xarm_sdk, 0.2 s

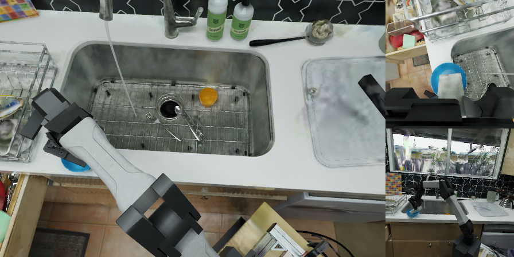R -49 511 327, -21 39 -90, 88 47 0, 56. Camera -5 151 996, 28 29 -91, 73 -69 0
arm.set_servo_cartesian([-49.2, 511.0, 327.0, 179.8, -26.3, 118.2])
arm.set_gripper_position(643)

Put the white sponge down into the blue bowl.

arm.set_servo_cartesian([-47.0, 500.8, 320.4, 180.4, -21.8, 117.6])
arm.set_gripper_position(180)
